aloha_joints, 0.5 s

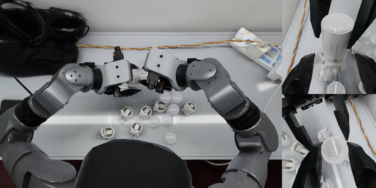R joints -57 -36 26 -24 33 71 47, 261 23 155, 10 77 -64, 99 -13 -1, 31. L joints -33 54 -16 -37 -34 56 -42, 256 40 128, 28 -75 -60, -95 -28 -10, 53. Camera 95 6 707, 21 3 -98, 15 -99 0
[-0.580, 0.947, -0.287, -0.637, -0.590, 0.970, -0.738, 0.64, -0.999, -0.624, 0.446, -0.421, 0.574, 1.239, 0.824, 0.38]

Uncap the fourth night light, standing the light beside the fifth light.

[-0.618, 0.879, -0.395, -0.590, -0.530, 0.971, -0.692, 0.21, -0.999, -0.623, 0.446, -0.423, 0.573, 1.242, 0.824, 0.20]
